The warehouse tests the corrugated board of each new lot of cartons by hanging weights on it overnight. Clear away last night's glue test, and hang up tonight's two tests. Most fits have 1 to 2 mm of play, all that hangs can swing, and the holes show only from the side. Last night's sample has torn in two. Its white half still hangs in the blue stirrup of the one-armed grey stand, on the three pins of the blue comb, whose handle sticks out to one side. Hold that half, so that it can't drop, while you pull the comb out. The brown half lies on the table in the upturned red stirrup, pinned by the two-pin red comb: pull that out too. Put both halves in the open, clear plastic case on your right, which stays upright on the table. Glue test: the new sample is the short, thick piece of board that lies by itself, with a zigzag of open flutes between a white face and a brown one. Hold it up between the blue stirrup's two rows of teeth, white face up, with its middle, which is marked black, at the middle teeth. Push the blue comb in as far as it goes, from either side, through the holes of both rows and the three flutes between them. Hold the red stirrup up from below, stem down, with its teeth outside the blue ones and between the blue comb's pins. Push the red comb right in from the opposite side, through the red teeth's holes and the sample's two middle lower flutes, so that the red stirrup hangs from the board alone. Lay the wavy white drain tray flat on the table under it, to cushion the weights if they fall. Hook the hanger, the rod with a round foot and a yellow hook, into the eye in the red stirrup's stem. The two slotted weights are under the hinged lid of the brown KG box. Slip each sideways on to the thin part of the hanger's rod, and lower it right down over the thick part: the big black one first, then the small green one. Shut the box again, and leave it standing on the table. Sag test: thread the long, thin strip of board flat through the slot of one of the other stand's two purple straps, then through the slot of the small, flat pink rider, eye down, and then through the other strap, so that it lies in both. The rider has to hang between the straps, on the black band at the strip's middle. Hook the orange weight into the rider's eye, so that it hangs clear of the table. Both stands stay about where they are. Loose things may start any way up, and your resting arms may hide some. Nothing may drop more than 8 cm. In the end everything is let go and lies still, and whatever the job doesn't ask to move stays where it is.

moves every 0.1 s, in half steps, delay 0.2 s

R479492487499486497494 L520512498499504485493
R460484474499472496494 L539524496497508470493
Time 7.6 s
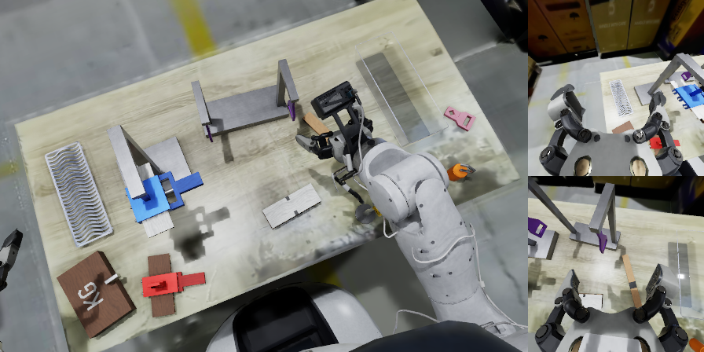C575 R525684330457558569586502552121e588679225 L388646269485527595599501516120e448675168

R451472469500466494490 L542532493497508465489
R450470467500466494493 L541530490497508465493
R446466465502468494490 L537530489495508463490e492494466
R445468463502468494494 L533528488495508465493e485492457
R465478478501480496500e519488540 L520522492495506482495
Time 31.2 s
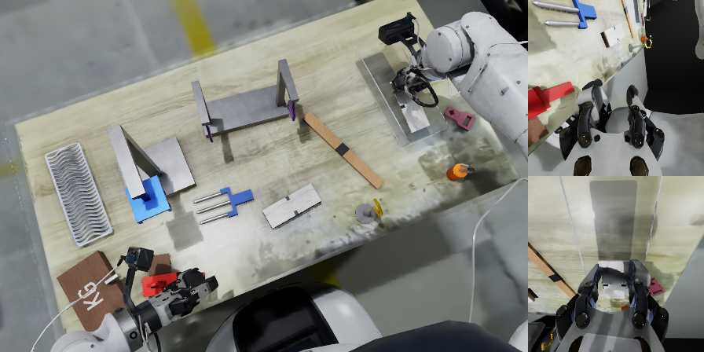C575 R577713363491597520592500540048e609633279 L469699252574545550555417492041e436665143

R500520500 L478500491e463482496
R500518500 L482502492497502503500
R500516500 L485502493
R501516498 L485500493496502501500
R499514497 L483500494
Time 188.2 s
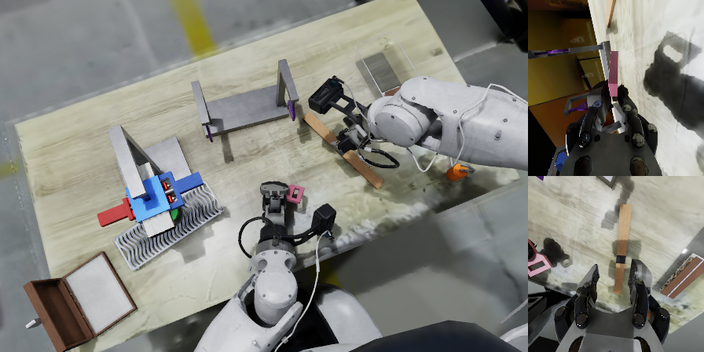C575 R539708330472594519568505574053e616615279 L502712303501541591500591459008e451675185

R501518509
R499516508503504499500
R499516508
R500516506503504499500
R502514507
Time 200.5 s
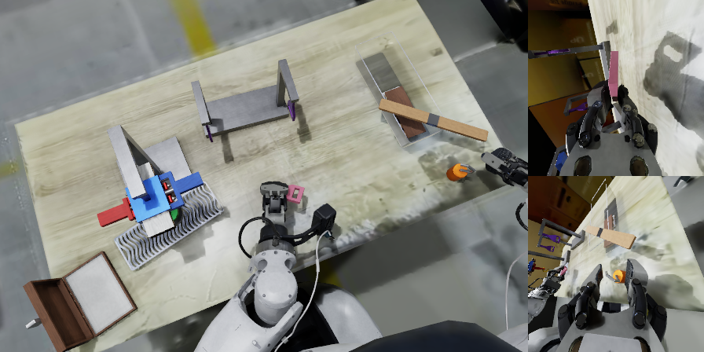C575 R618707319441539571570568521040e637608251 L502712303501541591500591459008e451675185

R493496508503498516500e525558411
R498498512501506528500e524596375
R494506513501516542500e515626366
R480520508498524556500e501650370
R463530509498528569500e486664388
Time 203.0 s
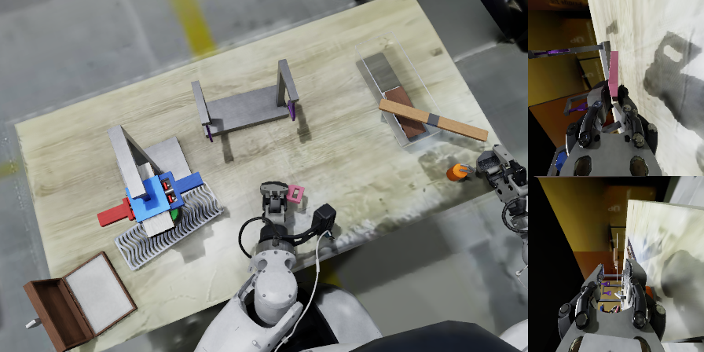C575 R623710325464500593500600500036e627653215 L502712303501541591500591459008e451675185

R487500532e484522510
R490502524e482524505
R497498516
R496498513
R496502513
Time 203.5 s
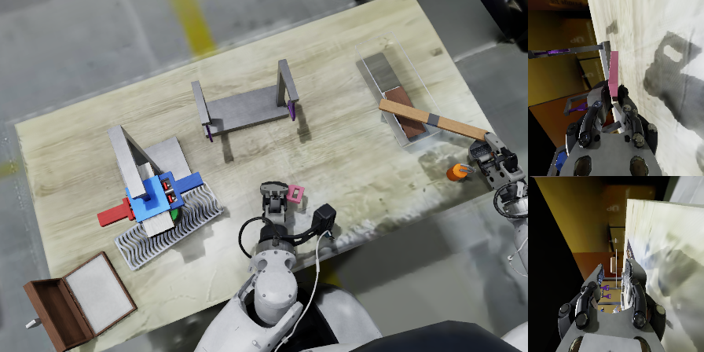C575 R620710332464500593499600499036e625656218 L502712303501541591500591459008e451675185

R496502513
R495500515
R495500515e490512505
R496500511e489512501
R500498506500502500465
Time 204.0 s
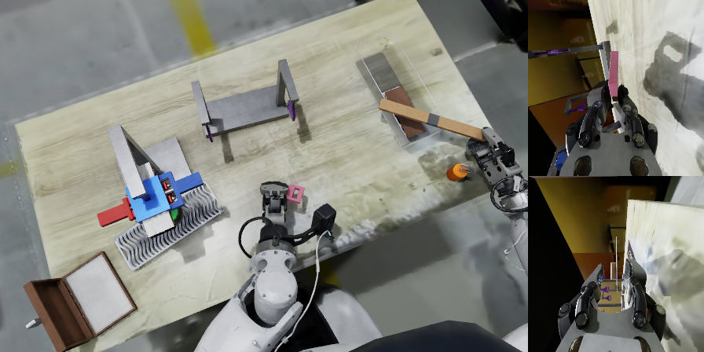C575 R618710335464501593500600499036e624657220 L502712303501541591500591459008e451675185

R499500502500500500465
R498500499500500500478
R500500500500500500493
R500500500500500500493
R500500500500500500493
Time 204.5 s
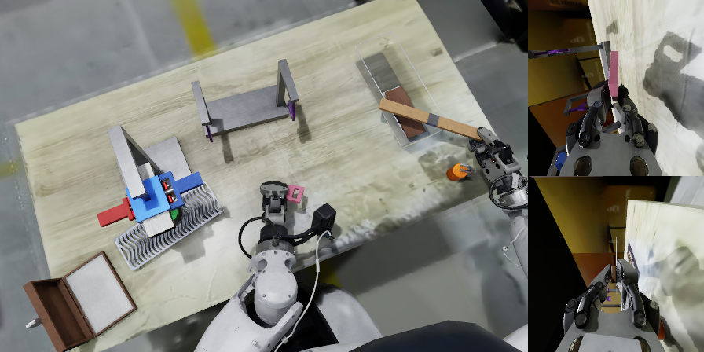C575 R618710336464501593499600499008e623659220 L502712303501541591500591459008e449674187

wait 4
Le477492520
Le457484541
L497496501e450478551
L499496502e455474555
L501496503e458470556
L501496504e464466558
L499498504e466464558
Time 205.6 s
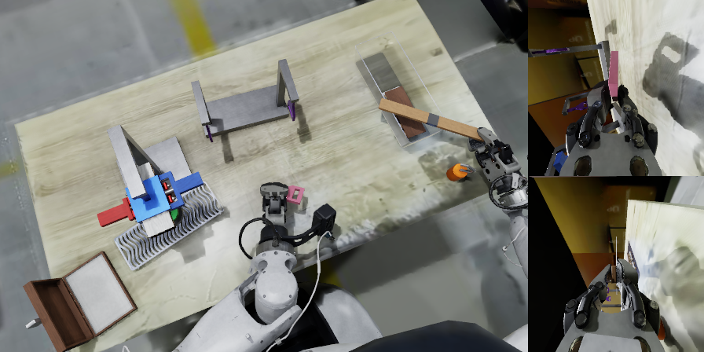C575 R618710336464500593499600499008e623659220 L502713303501542591501591458008e441669197

L497498503e470460560
L495498503e477458558
L497498503e481456557
L501496503e489452558
L503494503e495450559
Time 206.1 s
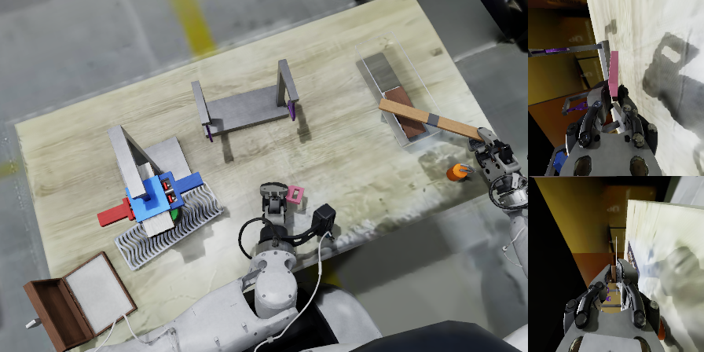C575 R618710336464500593499600499008e623659220 L501713303500542591501591458008e435660212

L501496504e498448556
L501496504e503456547
L499496504
L499496504
L498500499
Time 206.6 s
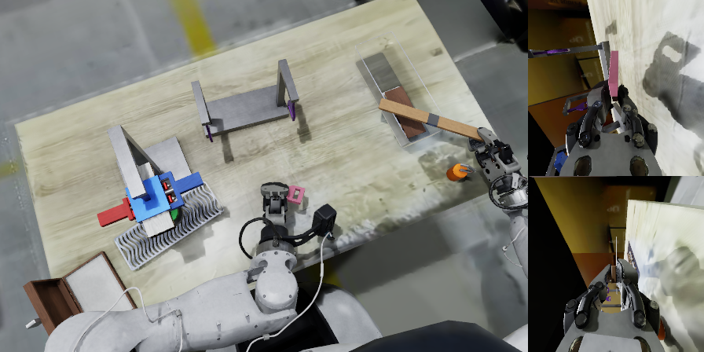C575 R618710336464500593499600499008e623658219 L502712303501541591500591459008e435650223

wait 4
R515476492 L499478502
R532452487500498500493 L499458504
R513436504502488501493 L495452515
R484436522504478501493 L491460522501496498493
R473438531504478501493 L490464524
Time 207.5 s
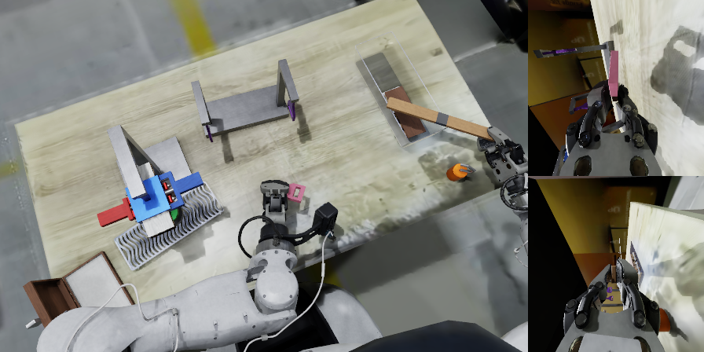C575 R622703335462501592499600499008e626655219 L502707304501541591500591459008e433647225

R463456536503480499493 L488468530503496499493
R445470539501478498493 L483470539503494497493
R436478540499476497493 L480472542501492498493
R436482536499478497493 L479476546501494498493
R432482533499478496493e489508539 L480478548503494499493
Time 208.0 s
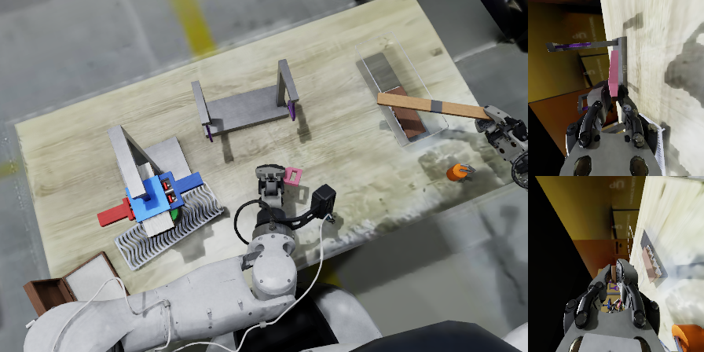C575 R610694344444501583499600499008e628652227 L498699311497541591504591459008e432644227

R429484529499478497493e487510540 L478482548503494499493
R432482533503480499493 L478480548501494496493
R432486533501478496493 L474480546501494498493
R432486533501478498493 L472478546503496499493
R432490533503482499493 L479480546501496498493
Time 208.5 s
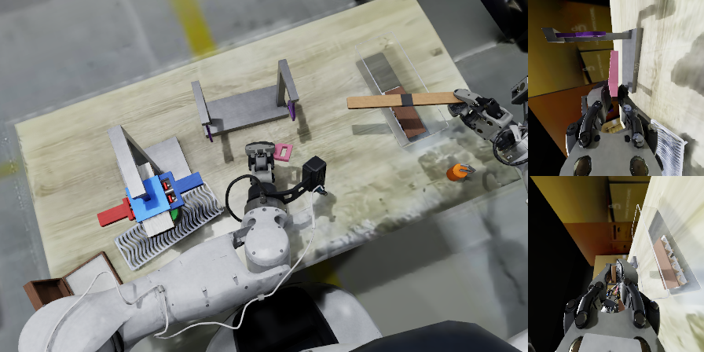C575 R593691351429504570503600497008e626653237 L493695323494540591507592461008e433641229

R431498530502486501493 L481480546501494498493
R434500527502486501493 L486480542
R456500517502490501493 L491488527501498498493
R467500512503494503493 L496490524
R464506507501496504493 L503490524501498498493
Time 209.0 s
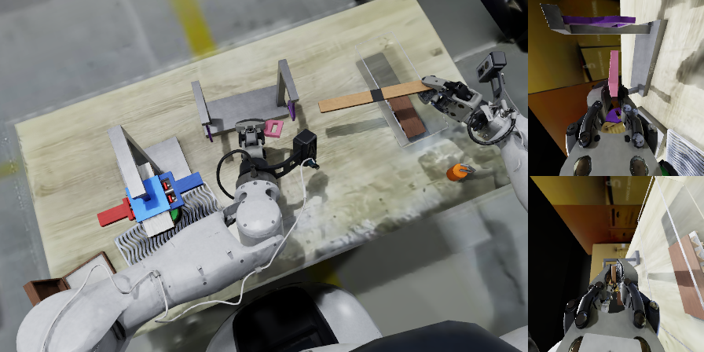C575 R578691357420504560504600499008e620655248 L488691332491539592510592462008e434639231

R463506505501496504493 L503490524
R471502505501496503493 L503494518
R477502505 L499494515501498498493
R482502505501496503493 L500494513
R484502503e482510509 L503496511
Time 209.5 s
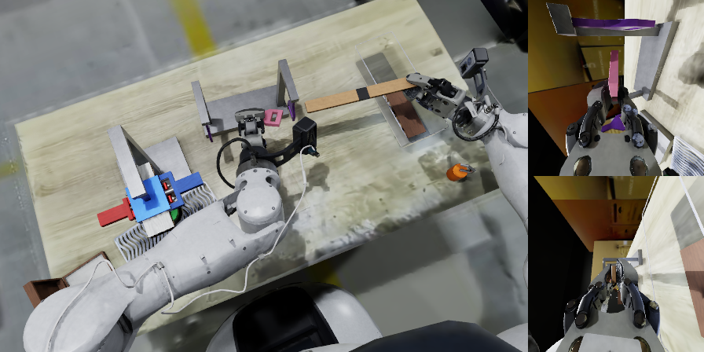C575 R571692358418501558502600500008e616658251 L489689337491539592511592462008e436638232

R484502503 L503496511
R484498503501498503493 L501496511
R484498505 L501496511
R489500503 L502496507
R494500500 L501498503
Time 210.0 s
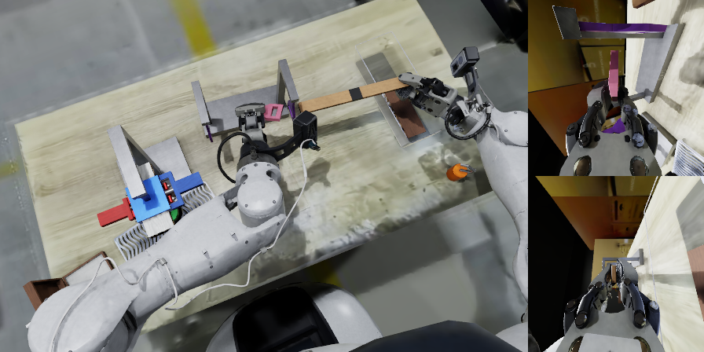C575 R568693359417500556500600500008e613659253 L489688339490539592512592462008e438638233

hold
hold
R492504499
R484508497
R482506496
R482500496
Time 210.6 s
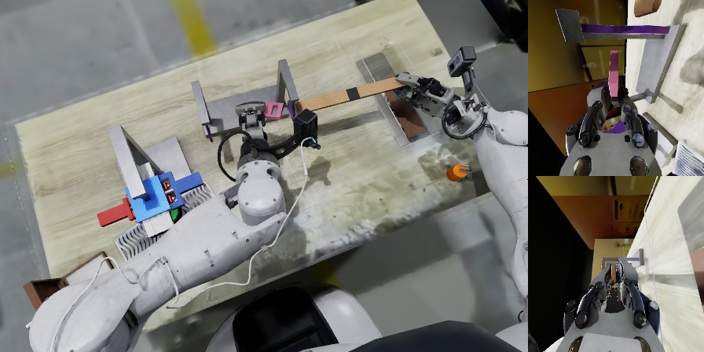C575 R566694359417500556500600500008e612660253 L489688339491539592512592462008e438638233

R489500496
R489500496
R487502496
R489500496
R489500496
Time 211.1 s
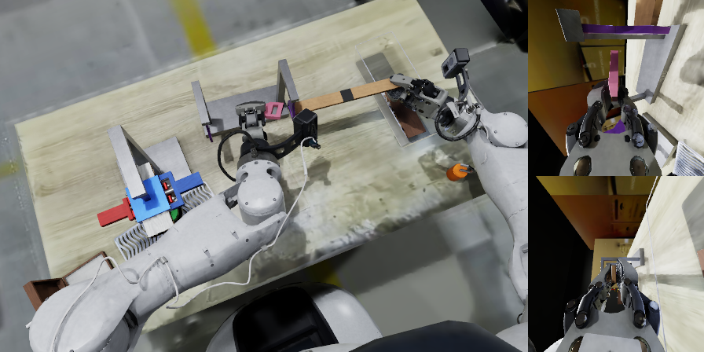C575 R563694358417500556500600501008e612660252 L489688339491539592512592462008e438638233

R487500496
R489500496
R494502498
hold
hold
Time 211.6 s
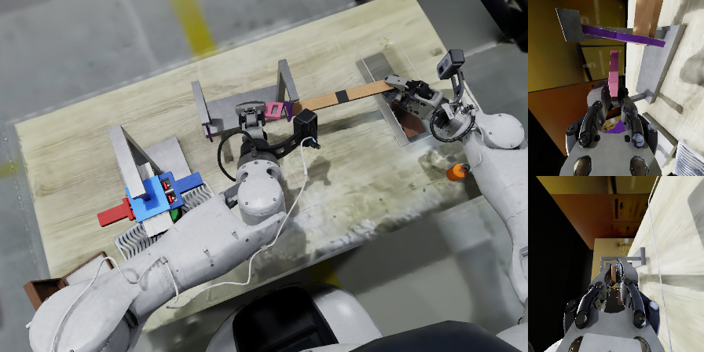C575 R561694358417500556500600501008e612661251 L489688339491539592512592462008e438638233

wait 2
R498500499 L509500503
L518502504
R492500498 L518502502
R487500496 L508502501
R483500494 L504502501
R483500494 L504500501
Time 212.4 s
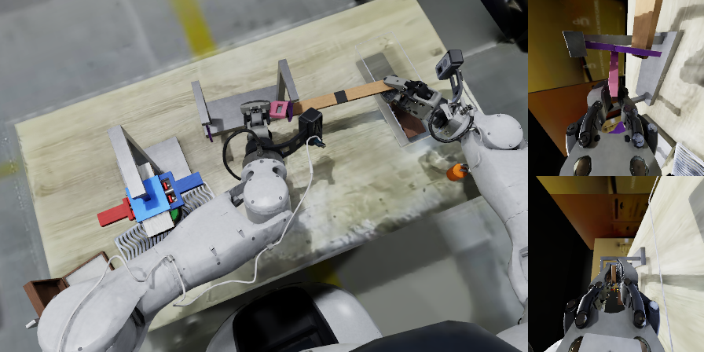C575 R560694357417500556500600501008e612661250 L492688340491539592512592462008e440638234

R483500494 L506500500
R483500494 L506500500
R466500489
R451500484
R441500481
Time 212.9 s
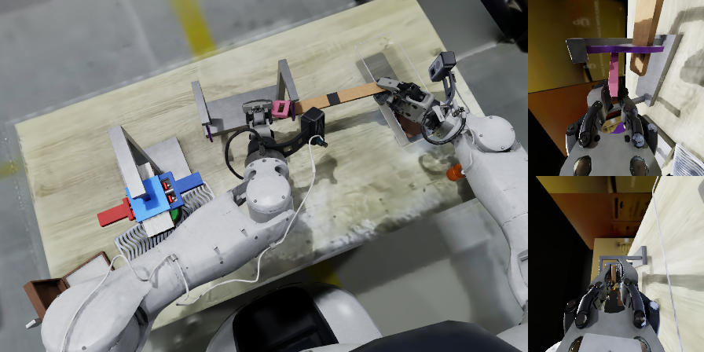C575 R555694356417500556501600501008e612662249 L493688340491539592512592462008e441638234

R443500481
R443500481e483520482
R443500481e479522480
R447498483
R454498485
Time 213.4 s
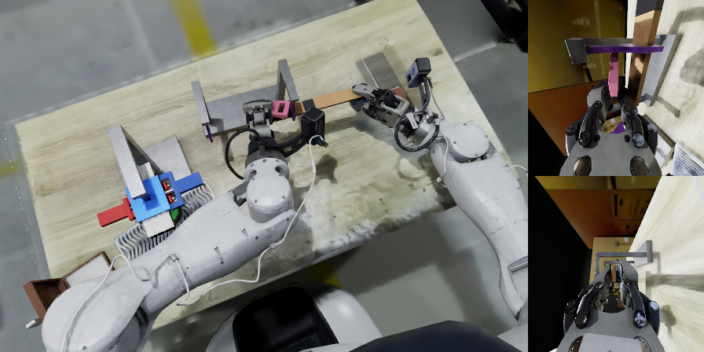C575 R540694352417500556501600501008e610665245 L493688340491539592512592462008e441638234

R464498488
R473496491503500499493 L502500501
R477494493
R479496493501500496493 L504500501
R481496494
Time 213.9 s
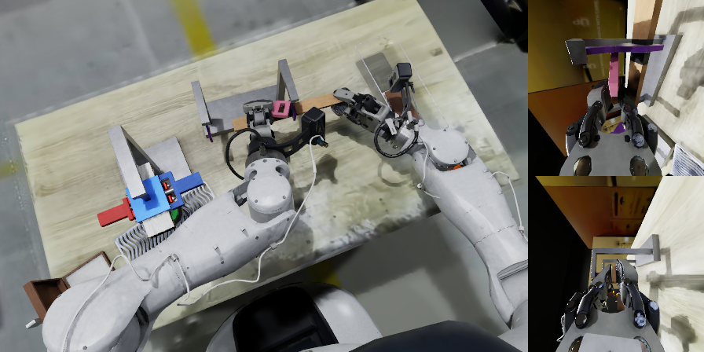C575 R532694350417500556501600502008e607668243 L493688340491539592512592462008e442638234

R485496495
R487496494501500498493 L504500501
R487496496501500496493
R485496495 L504500501
R491496497
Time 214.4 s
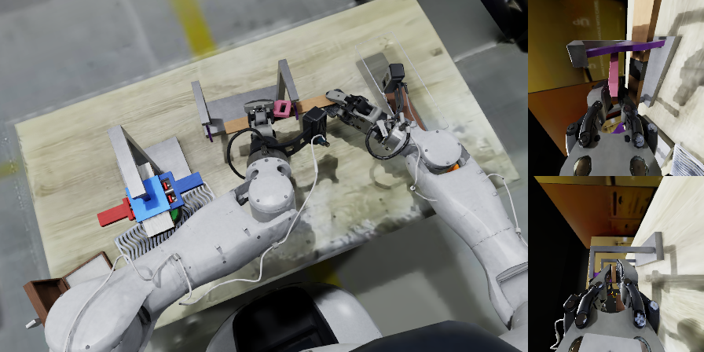C575 R528693349417502556504600502008e607668242 L494688341491539592512592462008e442638234

R494498498
hold
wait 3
L495494471
L490488442
L492488449
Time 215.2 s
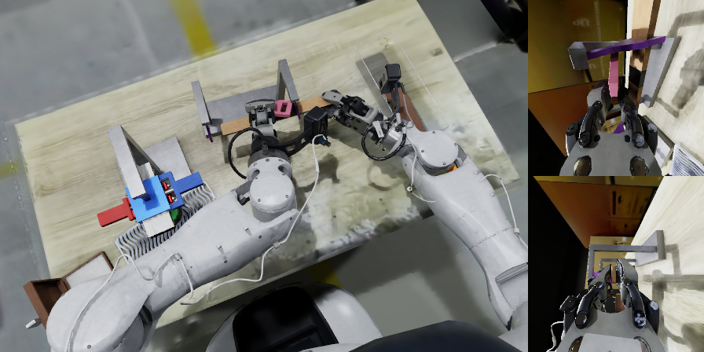C575 R527693348417502556505600502008e607668242 L494688339490539591512592462008e441638233

L494498448501500492493
L492502436503498484493
L493510445502500488493
L496524454502502480493
L495536456504500468493
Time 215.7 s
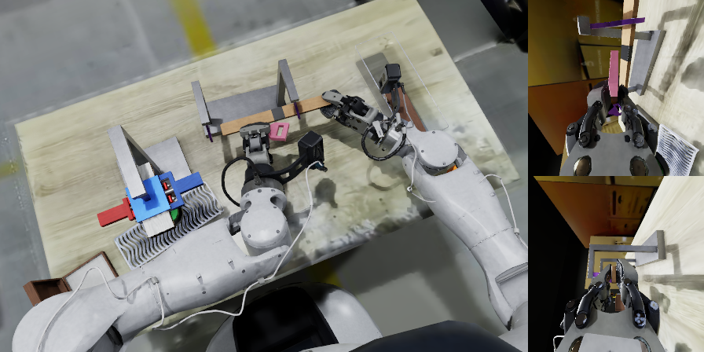C575 R527693348417502556505600502008e607668242 L492687324493539592519591463008e431641228

L491550451502500463493
L493548451502500463493
L490546455502498461493
L491546457502496461493
L487546464504494463493
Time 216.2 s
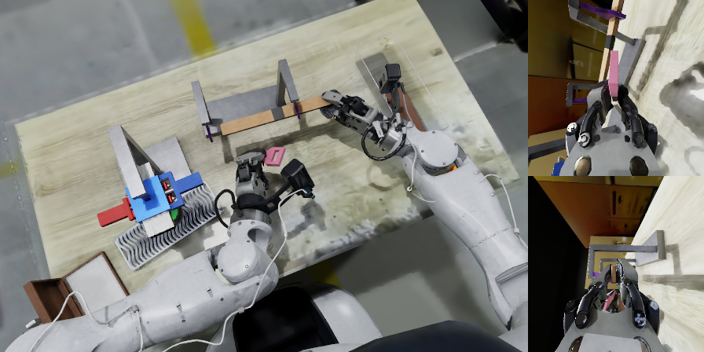C575 R527693348417502556505600502008e607668242 L491697314506535593548581467008e424649217

L487544470504492463493
L479542480503488465493
L477540488503486465493
L475536498502482467493
L472534503502480467493
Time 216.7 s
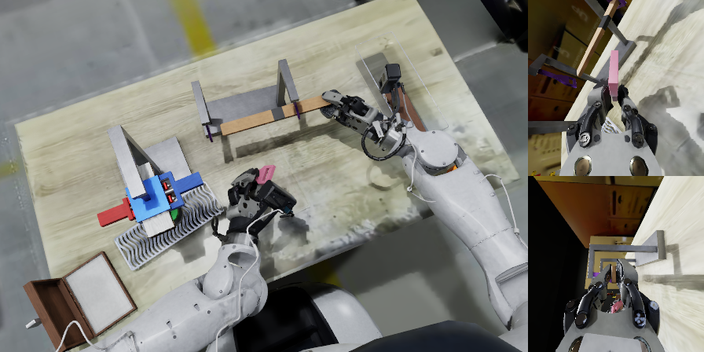C575 R527693348417502556505600502008e607668242 L489706308510528595575561474008e424658204

L475528511502478467493e544544456
L474528517502476469493e552544458
L472526522499474470493
L470524528499472472493
L470518534501472473493
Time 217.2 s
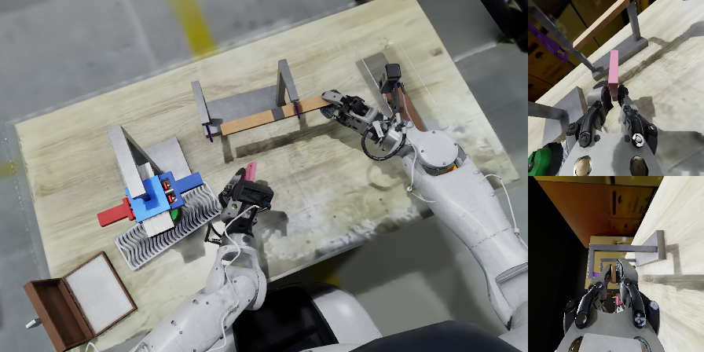C575 R527693348417502556505600502008e607668242 L483713311499525597592537491008e434667196

L472518535501472473493e568520497
L469518536501470473493e571518500
L468520534501470471493
L469510536501472473493
L470500539500474475493
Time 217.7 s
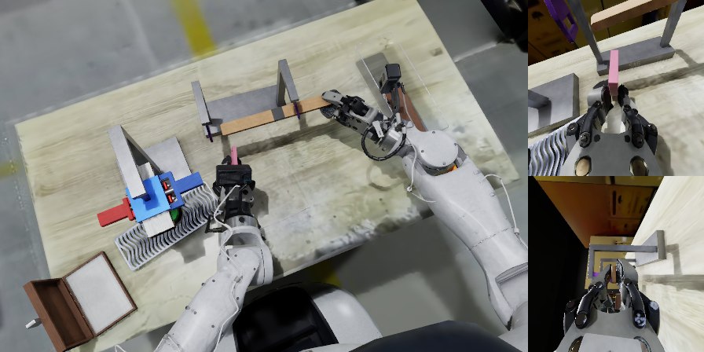C575 R527693348417502556505600502008e607668242 L475717321481526595598512516008e448671197

L483494526501486485493
L489478520501494492493
L489468520501494492493
L489452526504496493493e504498506
L492450525504498493493e505498504
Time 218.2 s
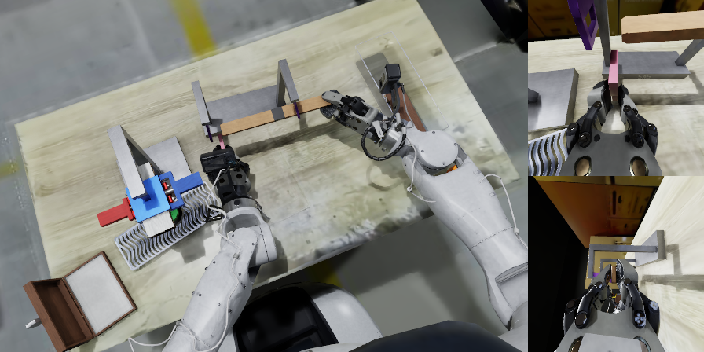C575 R527693348417502556505600502008e607668242 L471714327473530592596499528008e455671201

L496470513
L498488506
hold
hold
hold
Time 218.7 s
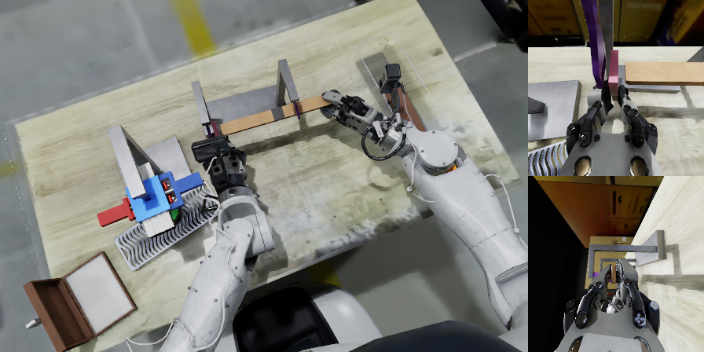C575 R527693348417502556505600502008e607668242 L470708330473529592596495529008e456670202

hold
L503496503
L505496504504500501493
L507498504
L506502502
L508500502
L509498503
L511498504
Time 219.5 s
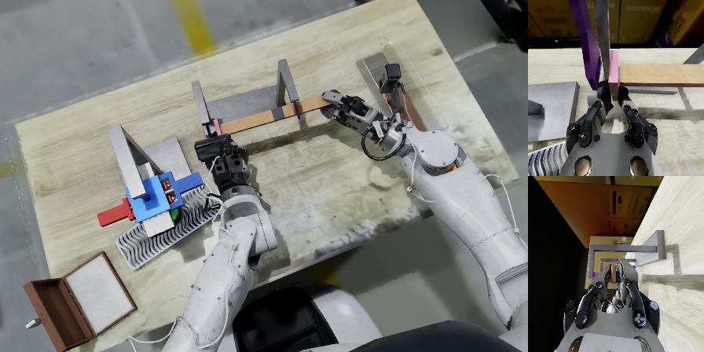C575 R527693348417502556505600502008e607668242 L472708331473527592596495529008e457670202

L511500504
L513500504
L516498503
L522496505
L525496508499500502493e525496508
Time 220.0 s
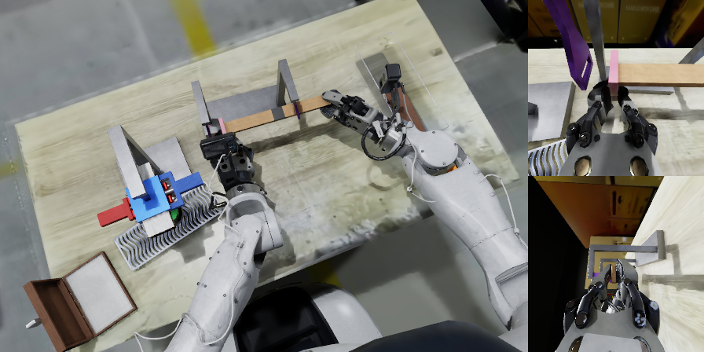C575 R527693348417502556505600502008e607668242 L475708332473527592596495529008e460669204

R497500497497500501493 L530494510497502503493
R493502496 L533496509
R489502494497502503493 L532494511497502503493
R487502494 L533494509
R487500494497502503493 L535494509499504504493
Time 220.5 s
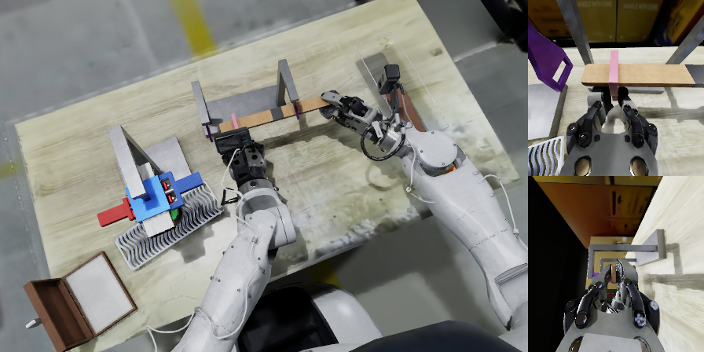C575 R526693348418503557504600501008e607668242 L482707334474529592596497528008e465668207

R489500496 L537496510499506504493
R489500496 L534498511499506502493
R489500496 L531498508
R491498497 L522500505500504500493
R492498498 L519500506
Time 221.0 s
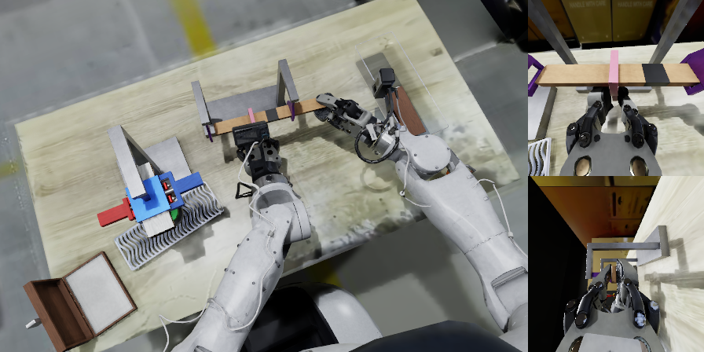C575 R523694347418502558502600499008e606669241 L490706336477530593597499525008e469665210

R494498500 L517500506500504500493
R494500498 L518498504
R494500498 L513500504
R494500498 L513500504
R494498498 L511500504500502500493
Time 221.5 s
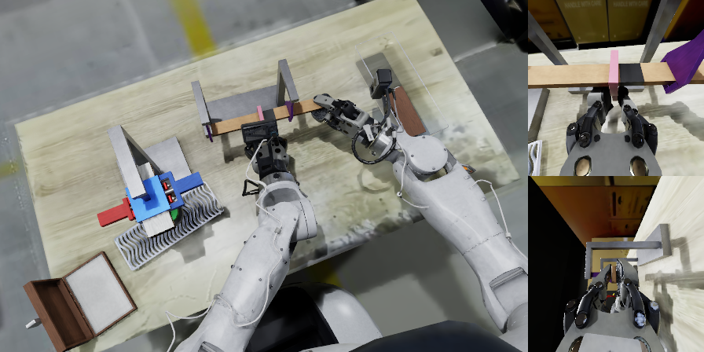C575 R522694346418502558502600499008e605670241 L494707338479530593597499522008e471664212

R494498498 L511500504
R496500499 L508500502
R496500499 Le492498504
Le489500503
L496498501
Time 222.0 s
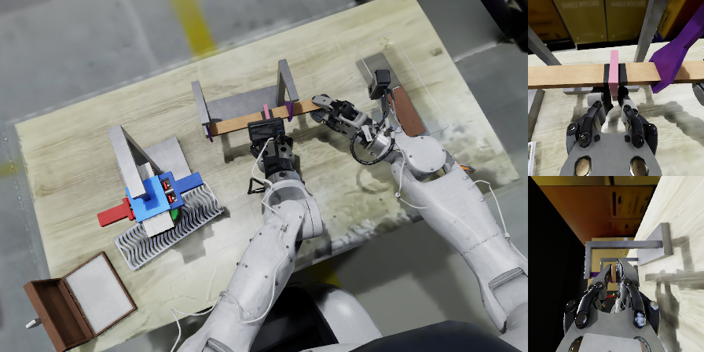C575 R521694346418502558502600499008e605670241 L497707338480530593598498522008e473663213

L496500501
hold
hold
L498500499500502500530
L498498499500502500530
L498500499500500500523
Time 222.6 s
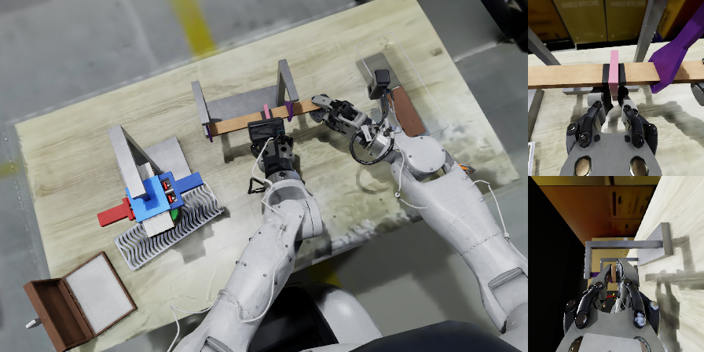C575 R521694346418502558502600499008e605670241 L497706338480530593598499521013e471663213

L501500498500500500506
L507492471501512498500
L514482444502526494500
L509490454501518496500
L507470458492512504510
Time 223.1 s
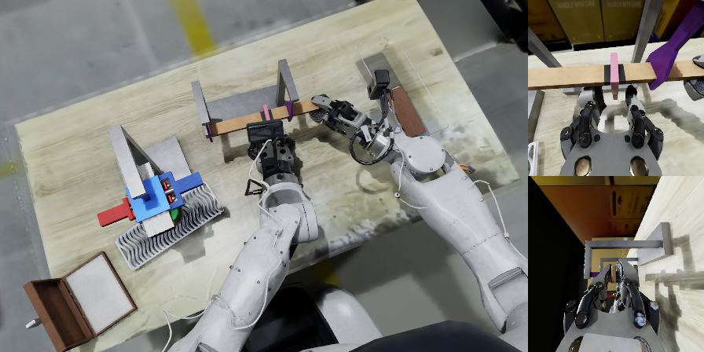C575 R521694346418502558502600499008e605670241 L498705333489530595599497512037e465665210

L509446453484512511510
L504426470482516515520
L504420493482516517515
L487426527482518517524
L477436549482520515517e471456558
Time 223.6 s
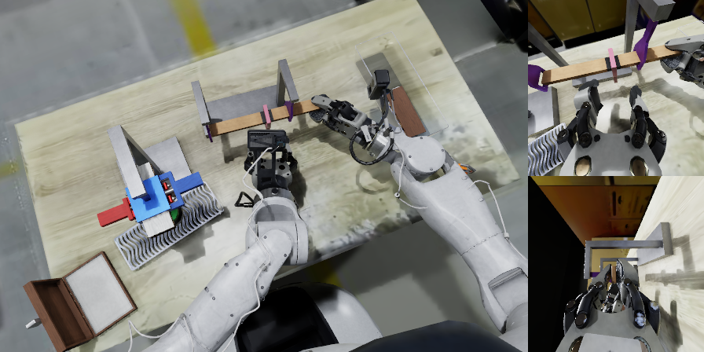C575 R521694346418502558502600499008e605670241 L498694325496544590600507501059e450666209

L475460551487514513524e490466543
L485482539494508506516
L498500527494506504509
L495500522494504504500
L499500516495504503500
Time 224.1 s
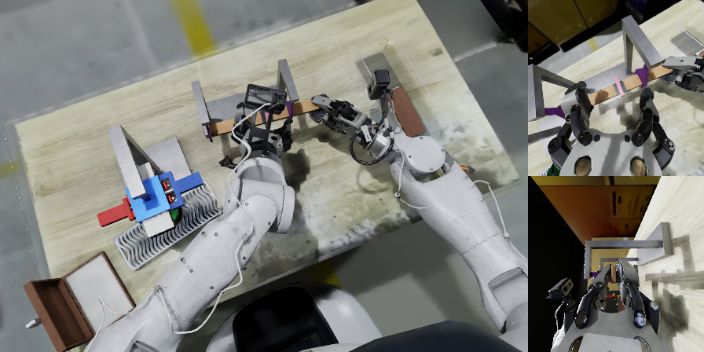C575 R521694346418502558502600499008e605670241 L495686335503553584598516487090e445658219

L497500516495502503500
L498500514495502503500
L499500515497504501500
L499500515497504501500
L498500508
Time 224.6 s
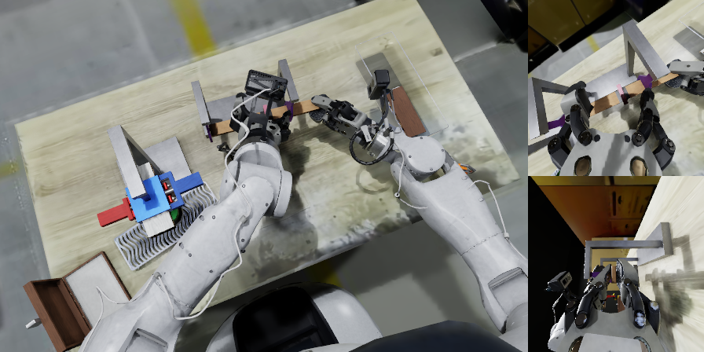C575 R521694346418502558502600499008e605670241 L495686339504557582597517483090e446655222

hold
hold
hold
R499500502501498503493 L510502501
R499500502501498504493 L518502502
L516502503
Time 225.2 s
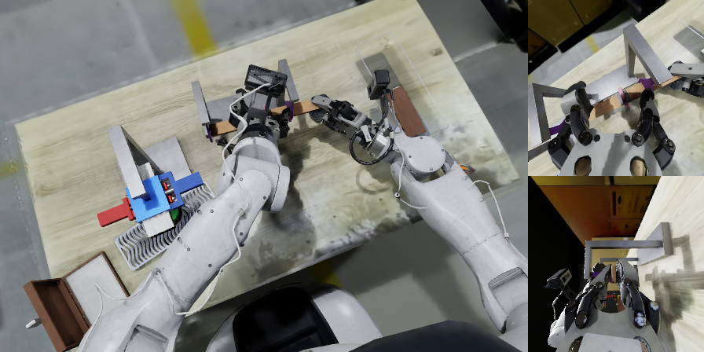C575 R521693346418502557502600500008e605670241 L495686340505558582597517482090e447654224

L508502502
L506500502
L506498500
R496500499 L504498499
R491500497
